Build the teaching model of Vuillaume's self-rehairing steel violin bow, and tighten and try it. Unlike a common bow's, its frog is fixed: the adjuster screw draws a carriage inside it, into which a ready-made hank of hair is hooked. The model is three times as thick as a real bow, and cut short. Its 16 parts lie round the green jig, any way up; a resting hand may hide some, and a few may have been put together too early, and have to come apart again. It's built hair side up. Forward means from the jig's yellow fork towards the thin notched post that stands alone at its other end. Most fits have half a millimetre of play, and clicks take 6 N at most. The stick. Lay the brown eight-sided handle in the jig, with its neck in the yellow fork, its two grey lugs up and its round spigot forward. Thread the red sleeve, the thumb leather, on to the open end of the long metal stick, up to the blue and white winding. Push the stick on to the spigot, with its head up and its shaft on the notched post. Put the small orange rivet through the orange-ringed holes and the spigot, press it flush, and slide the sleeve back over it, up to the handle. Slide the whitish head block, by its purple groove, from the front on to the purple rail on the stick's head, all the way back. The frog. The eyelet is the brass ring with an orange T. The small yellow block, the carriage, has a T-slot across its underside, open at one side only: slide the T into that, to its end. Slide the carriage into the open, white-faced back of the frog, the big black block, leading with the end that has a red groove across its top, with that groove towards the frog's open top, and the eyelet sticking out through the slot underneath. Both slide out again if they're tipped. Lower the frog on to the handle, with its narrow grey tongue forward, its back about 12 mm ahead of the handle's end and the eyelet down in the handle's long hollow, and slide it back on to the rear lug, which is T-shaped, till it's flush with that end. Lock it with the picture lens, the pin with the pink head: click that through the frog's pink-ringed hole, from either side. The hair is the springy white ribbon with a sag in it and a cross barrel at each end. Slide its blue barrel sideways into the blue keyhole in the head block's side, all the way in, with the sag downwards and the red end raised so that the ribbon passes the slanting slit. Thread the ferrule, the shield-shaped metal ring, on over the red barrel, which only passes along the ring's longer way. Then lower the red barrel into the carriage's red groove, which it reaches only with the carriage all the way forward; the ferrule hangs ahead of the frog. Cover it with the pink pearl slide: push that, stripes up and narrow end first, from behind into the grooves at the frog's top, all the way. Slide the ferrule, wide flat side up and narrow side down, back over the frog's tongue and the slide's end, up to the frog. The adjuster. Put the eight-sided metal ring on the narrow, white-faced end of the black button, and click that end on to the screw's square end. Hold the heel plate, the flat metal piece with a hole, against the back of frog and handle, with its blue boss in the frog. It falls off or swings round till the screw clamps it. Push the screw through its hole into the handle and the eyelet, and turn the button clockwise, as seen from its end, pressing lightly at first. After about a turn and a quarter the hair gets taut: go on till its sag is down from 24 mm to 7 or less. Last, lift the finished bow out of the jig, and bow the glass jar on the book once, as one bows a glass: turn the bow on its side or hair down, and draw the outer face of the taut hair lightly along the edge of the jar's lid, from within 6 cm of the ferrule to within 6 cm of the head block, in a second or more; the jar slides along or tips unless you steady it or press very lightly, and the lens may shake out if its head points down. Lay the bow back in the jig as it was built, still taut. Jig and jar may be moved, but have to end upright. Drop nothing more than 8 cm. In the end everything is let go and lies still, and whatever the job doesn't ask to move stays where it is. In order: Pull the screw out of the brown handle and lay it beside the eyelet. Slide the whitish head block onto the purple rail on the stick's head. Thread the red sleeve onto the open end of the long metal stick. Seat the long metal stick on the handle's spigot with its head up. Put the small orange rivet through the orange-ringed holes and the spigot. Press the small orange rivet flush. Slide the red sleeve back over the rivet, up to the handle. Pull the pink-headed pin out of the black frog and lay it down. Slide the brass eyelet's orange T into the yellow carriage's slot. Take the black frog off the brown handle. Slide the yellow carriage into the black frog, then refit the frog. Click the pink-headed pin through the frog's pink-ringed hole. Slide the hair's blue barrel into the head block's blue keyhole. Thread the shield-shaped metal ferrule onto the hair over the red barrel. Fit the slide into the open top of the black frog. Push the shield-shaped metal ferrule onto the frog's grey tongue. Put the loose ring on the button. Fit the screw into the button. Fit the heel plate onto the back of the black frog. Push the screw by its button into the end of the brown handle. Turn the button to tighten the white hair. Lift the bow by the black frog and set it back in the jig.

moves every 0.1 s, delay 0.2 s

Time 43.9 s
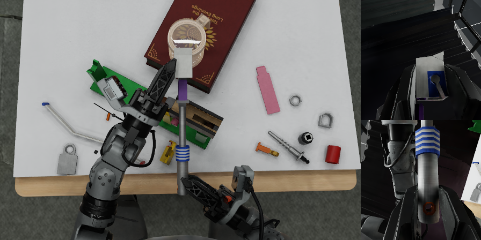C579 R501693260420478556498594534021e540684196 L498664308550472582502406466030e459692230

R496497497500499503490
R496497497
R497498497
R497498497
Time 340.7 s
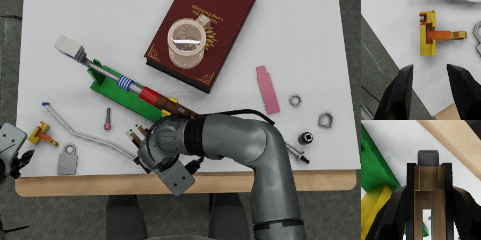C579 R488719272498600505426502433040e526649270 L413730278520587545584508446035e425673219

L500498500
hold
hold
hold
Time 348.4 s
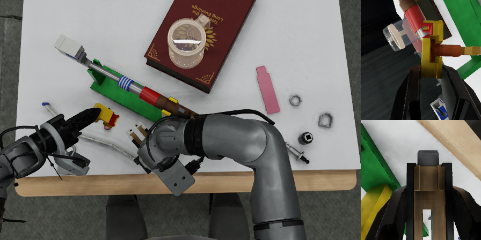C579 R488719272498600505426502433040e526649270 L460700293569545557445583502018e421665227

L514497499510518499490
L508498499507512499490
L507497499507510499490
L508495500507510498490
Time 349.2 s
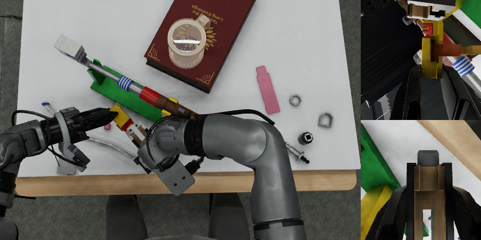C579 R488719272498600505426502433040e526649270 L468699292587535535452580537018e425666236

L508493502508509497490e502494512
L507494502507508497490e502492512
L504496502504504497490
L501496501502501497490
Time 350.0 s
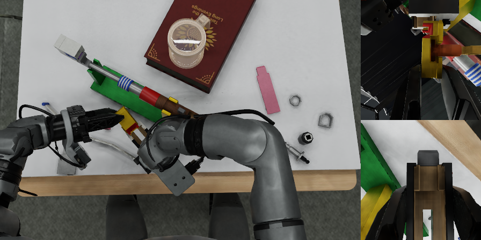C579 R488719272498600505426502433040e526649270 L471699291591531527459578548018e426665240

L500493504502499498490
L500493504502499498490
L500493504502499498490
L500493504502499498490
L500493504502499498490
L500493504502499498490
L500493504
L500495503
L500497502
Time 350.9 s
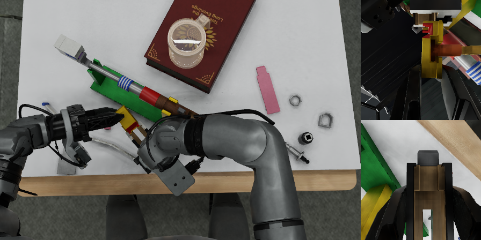C579 R488719272498600505426502433040e526649270 L471699292591530528460578549018e426665240

L500497501
L500498501
L500498501
L500498501
L500498501
L500498501
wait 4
L501501498
L502503496
L503504494499500500490
L503505494498500499490
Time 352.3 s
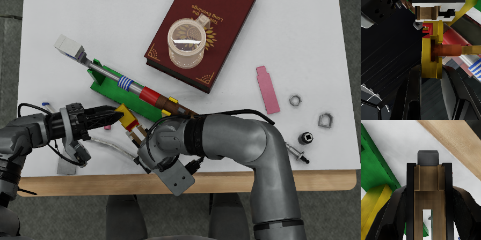C579 R488719272498600505426502433040e526649270 L471698292591529528460578549018e426665240

L502503496
L501502498e499497500
L501501499
L501503498
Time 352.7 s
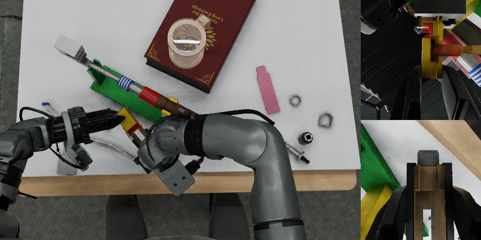C579 R488719272498600505426502433040e526649270 L472699290592529528461578548018e425665239

L501503498
L500502499
L500502499
L500502499
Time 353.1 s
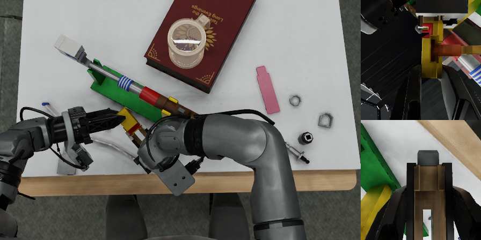C579 R488719272498600505426502433040e526649270 L472699290592528528461579548018e425664239

L500502499
L500502499
L500502499
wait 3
L501502499
L502504497
L504505496
L504504496
L503504497
L502503498
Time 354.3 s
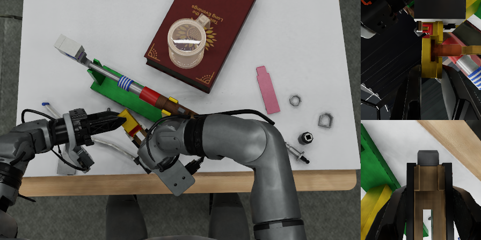C579 R488719272498600505426502433040e526649270 L473700290592528528461578548018e425665238

L502503498
L502503498
L502503498
L501503498
L501503498
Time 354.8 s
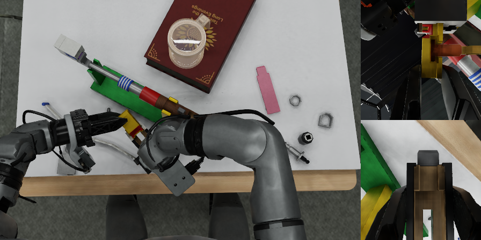C579 R488719272498600505426502433040e526649270 L473700289592528528461578549018e425665238

L501502499
L501502499
L501502499
L502503497
L504505495
L505506495
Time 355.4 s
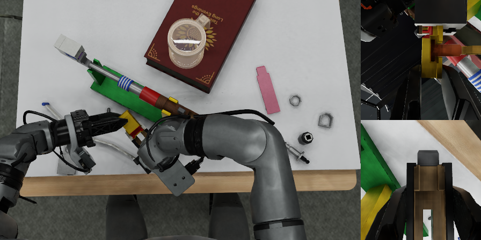C579 R488719272498600505426502433040e526649270 L473700289592528528461579548018e425665238

L504505496
L503504496
L504505496
L505506495
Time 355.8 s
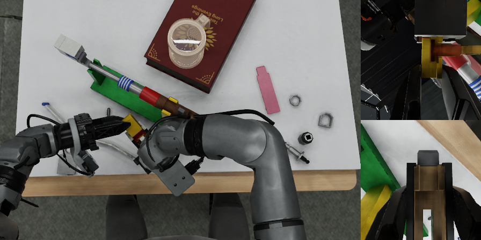C579 R488719272498600505426502433040e526649270 L475702287592528528461579548018e425666237

L504505496
L503505495
L504505495e498497499
L505506494e499497499
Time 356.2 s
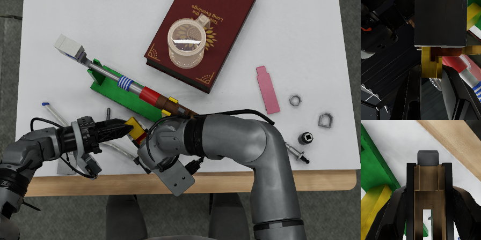C579 R488719272498600505426502433040e526649270 L476703286592528528461579548018e425667236

L504506494
L503505495
L501503497
L501502497
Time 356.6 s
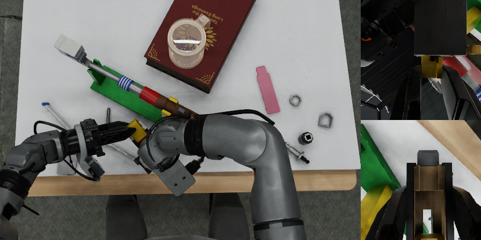C579 R488719272499600505426503433040e526649270 L477704285592528528461578548018e425666236

L501502497
L501502497
L500502498
L500502498
L500501498
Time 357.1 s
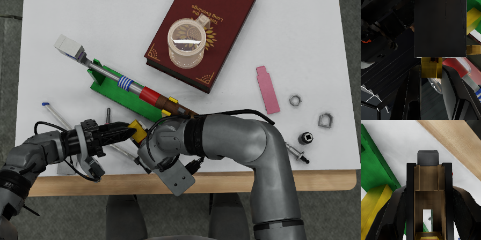C579 R488719272498600505426502433040e526649270 L477705285592528528461578548018e425666236

hold
hold
L500501499500500501514
L500501499500500501510
L500500499500500500507
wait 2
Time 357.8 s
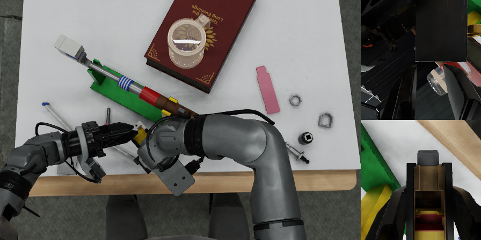C579 R488719272498600505425502433040e526649270 L477705284592529528461579548028e425667236

hold
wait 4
L493497499
L486495497
L481494495
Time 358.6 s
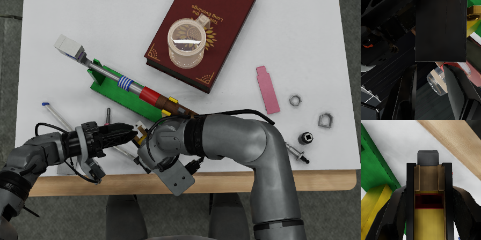C579 R488719272498600505425502433040e526649270 L477705284592529528461579548028e425666236

L481494495
L476493494
L472491493
R501491502498508502490 L480494495
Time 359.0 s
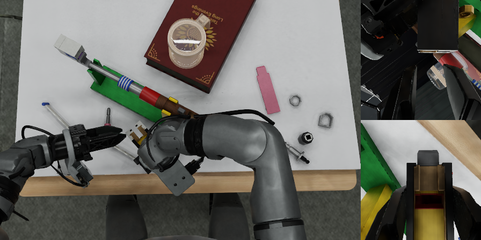C579 R488719272498600505425502433040e526648270 L470702282592528527461579548028e423663234

R502482504496516503490 L491498499
R501476504494521504490 L497501500
R499475501493520505490 L497502501
R499475501493521506490 L498501501
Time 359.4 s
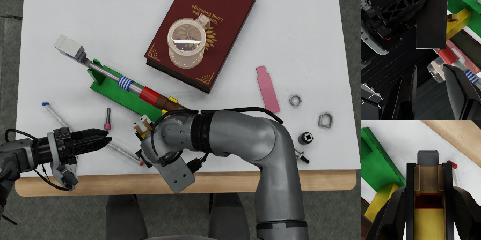C579 R489714274497600503416499446040e530647270 L465701281592528528462579548028e421661232

R500475502493521506490 L498502501
R499475502493521506490 L498502500
R499476502493521505490 L498502500
R499477503493521505490 L499501501
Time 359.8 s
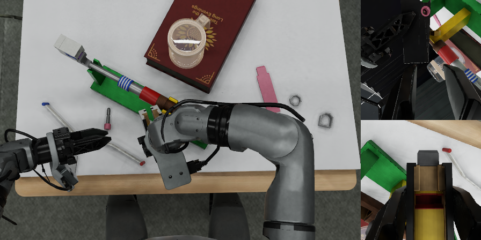C579 R490706276491600497405491470040e536643271 L465701281592528528462579548028e421661232

R499477503493521506490 L498502501
R499477504493521506490 L498502500
R499478504493521506490 L498502501
R499479504493521506490
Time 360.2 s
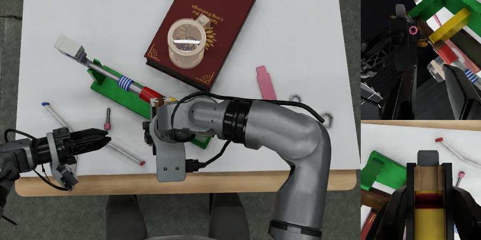C579 R491700278485599494401485494040e540640270 L465701281592528528462579548028e421661232

R500480505493521506490 L499502500
R500481505494521506490
R500481505494521506490
R500482506494521506490e511501497 Le499496502
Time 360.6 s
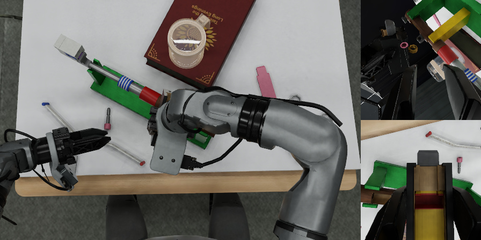C579 R492692280476597491405479525040e546638269 L465701281592528528462579548028e421661232

R500483506493521506490e510502497 Le499496503
R500485506494521506490
R501486506494521506490
R501488506494521506490
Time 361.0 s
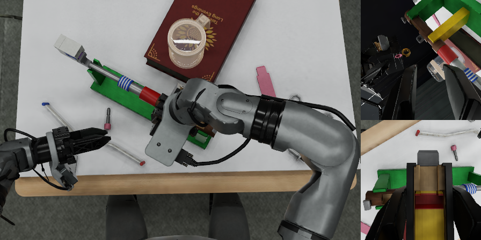C579 R493687283469595492416477550040e549638268 L465701281592528528461579548028e421660233

R501489507494522506490
R501491507493522506490
R501492507493522506490
R501493507494521507490
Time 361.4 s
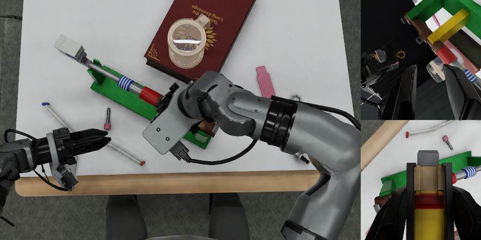C579 R494684285462592494431476569040e552637267 L465701281592528528461579548028e421660233

R502494507494521506490
R502496507494522506490
R502497507494522506490
R502499508495522506490
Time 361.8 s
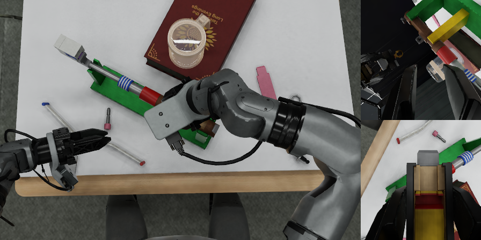C579 R495682288455589499457479588040e554637266 L465701281592528528461579548028e421660233

R502500508495522506490
R502502508495521506490
R503503507494521506490
R503505507495521506490
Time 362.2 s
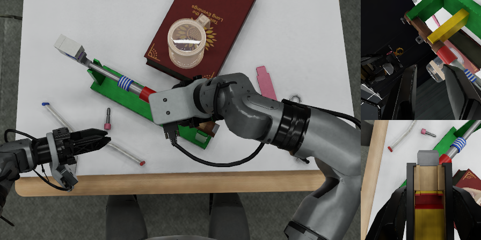C579 R496683290450586506483484597040e555640265 L465701281592528528461579548028e421660233

R502506507495522506490
R501508507495521505490
R501509507495521506490e498524499
R501511507495520506490e498526498
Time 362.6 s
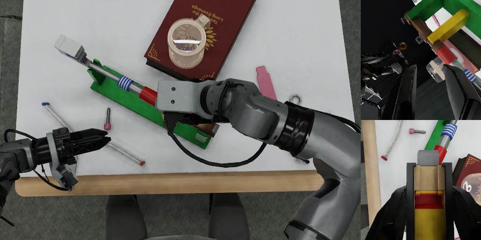C579 R497686292447584513510490599040e556645264 L465701281592528528461579548028e421660233

R502509508496519505490
R501505508498515504490
R501505505498511503490
R500505504499509503490
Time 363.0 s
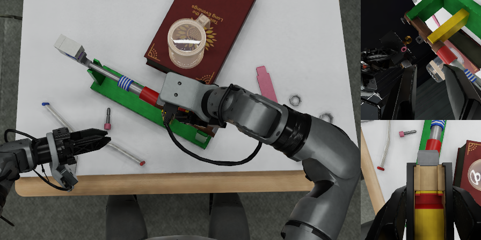C579 R498691295447582521532497595040e556652264 L465701281592528528461579548028e421660233

R500505503499508503490
R500505503499508503490
R500505503499508503490
R499504502499506502490
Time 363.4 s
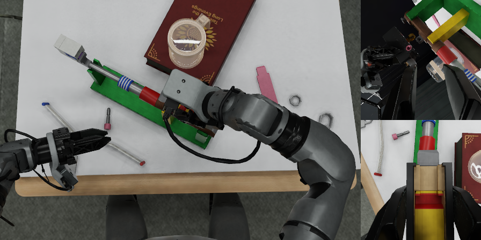C579 R499693296448582525542500591040e555656263 L465701281592528528461579548028e421660233

R499501501499503502490
hold
hold
hold
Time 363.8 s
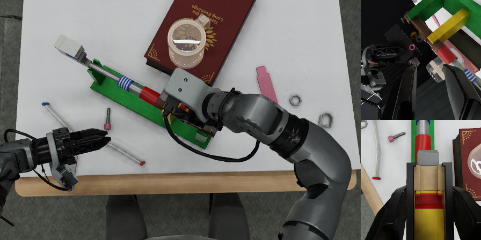C579 R499695296448581526547501588040e555658263 L465701281592528528461579548028e421660233

hold
hold
hold
hold
hold
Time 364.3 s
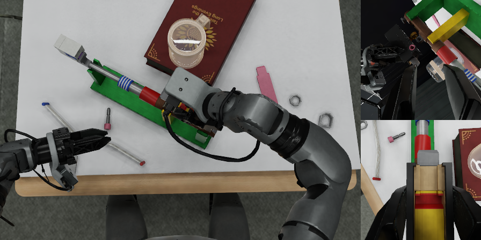C579 R499695296448581526547502588040e555658262 L465701281592528528461579548028e421660233

hold
R498499497502500499490
R497499494504500498490
R498499494503499498490
R499502496
R500504500
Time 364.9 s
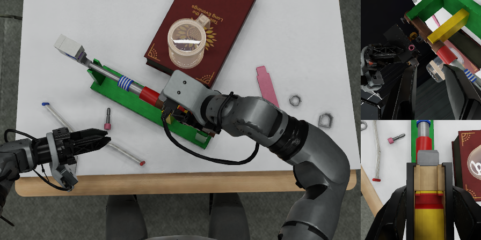C579 R498694295448581528547499588040e555659262 L465701281592528528461579548028e421660233

R500506500
R500507501
R501509500e502498500
R500509500e502498500
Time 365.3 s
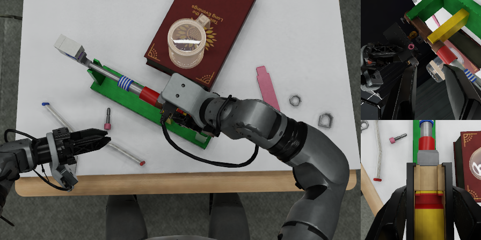C579 R498695294448580528547499588040e555660262 L465701281592528528461579548028e421660233

R501507500
R499502500
hold
hold
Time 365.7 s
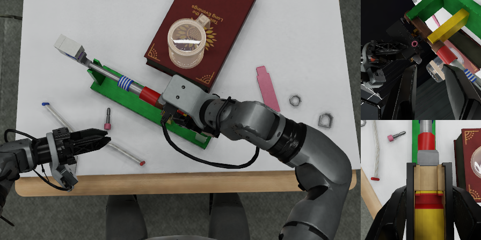C579 R498697295448580529547499588040e556659262 L465701281592529528461579548028e421660233

hold
hold
hold
hold
hold
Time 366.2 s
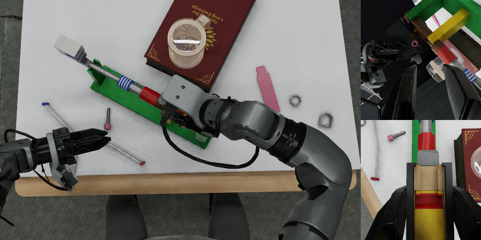C579 R498697295448581529547498589040e555659262 L465701281592529528461579548028e421660233

hold
R500502500
R500504501
R500505501
R500506501
R500505500
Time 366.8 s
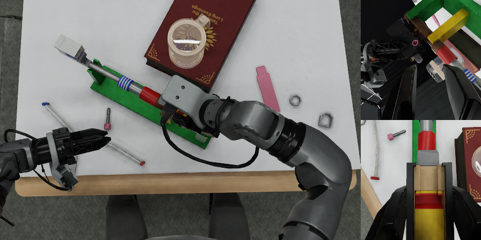C579 R498698295448581528546498589040e555659262 L465701281592529528461579548028e421660233

R500504499
R499502499
R499502499
R499502499
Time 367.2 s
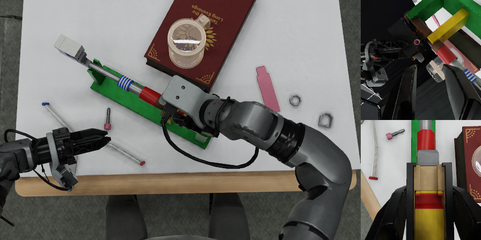C579 R498699295448581529546498589040e555660261 L465701281592529528461579548028e421660233

hold
hold
R500502499
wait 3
R500503499
R500506499
R500508499
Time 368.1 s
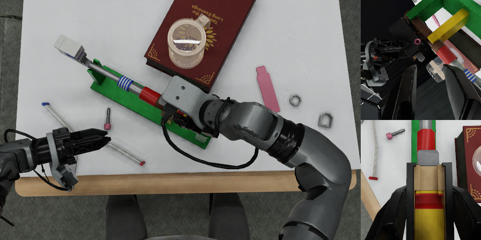C579 R498699295448581529547498588040e555660261 L465701281592529528461579548028e421660233

R499507499
R499504499
R499502499
R499502499
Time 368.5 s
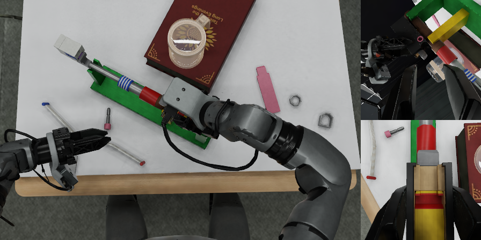C579 R498701295448581529547498588040e556661261 L465701281592529528461579548028e421660233

R499502499
R500502499
R500502499
R500500500
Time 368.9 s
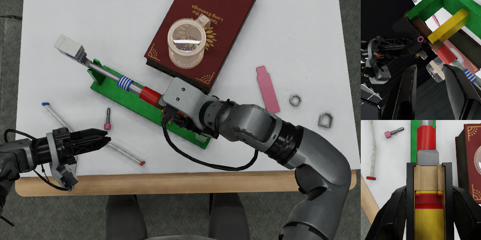C579 R498701295448580529547498588040e556661261 L465701281592529528461579548028e421660233

hold
hold
hold
hold
R503501498
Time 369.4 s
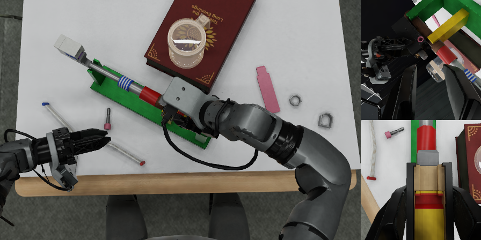C579 R498701295448581529547499588040e556661261 L465701281592529528461579548028e421660233

R505501497
R507502496
R508502495500501499490
R509503495
R511504495498501498490
R508504496
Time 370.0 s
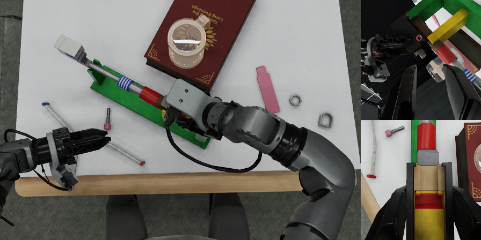C579 R499701294448580529546498589040e557661260 L465701281592529528461579548028e421660233

R506504497
R505503498
R504503498
R505503498
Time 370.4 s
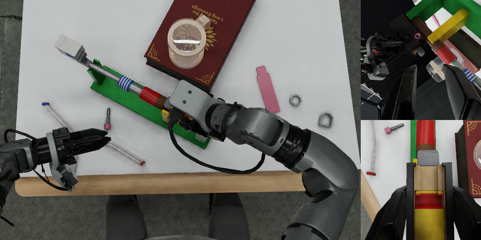C579 R501701294448580529547498588040e558661259 L465701281592529528461579548028e421660233

R505503498
R504503498
R504503498
R504504498
R504504498
R504503498
R504503498
R504503498
R504503498
R504503498
R504503498
R504503498
R504503498
R504503498
R504503498
R504503498
R503503498
R503503498
R502502499
R501501499500500499490
R501501500500500499514
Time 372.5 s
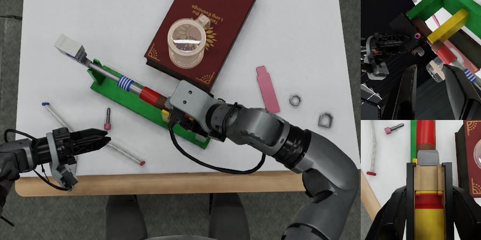C579 R501701293448580529547498588040e559661259 L465701281592529528461579548028e421660233

R501501499500500500514
R501501500500500500512
R496497502
R495496503
R495496502
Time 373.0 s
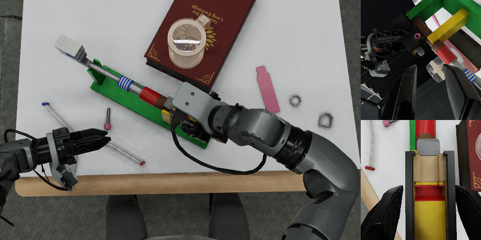C579 R502703293450582528547499588053e559661259 L465701281592529528461579548028e421660233

R495496502
R495496502
R495496502
R495496502
R496496502
R497497502
R498498501
R498498501
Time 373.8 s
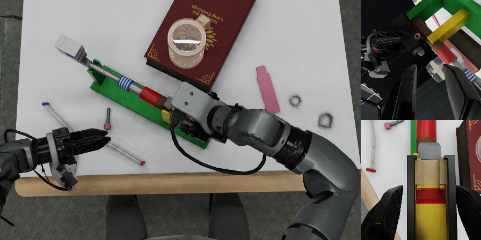C579 R502702293449581528547499588053e559661259 L465701281592529528461579548028e421660233

R499499501
R499499501
R499499501
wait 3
R499491501 L497501502495494497500
R499483501 L494502503491488493500
R500479500 L492503504487484490500
R501479499 L491502506487483490500
R502486499 L492501506488483490500
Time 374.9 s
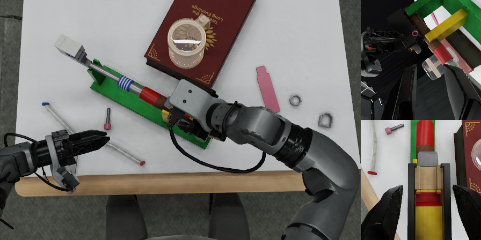C579 R501697293449581529547498588053e558659260 L463702281590526535461585536028e421661231

R502493499 L492502505488483490500
R502498500 L493501505488484489500
L494501505488484489500
L494501505487484489500
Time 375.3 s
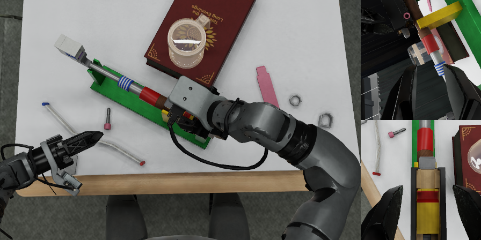C579 R501694293449581529547498588053e558658261 L460704283584523550465593515028e420661229

L495501504487483488500
L495501504487483488500
L495502505488483489500
L494502505488484489500
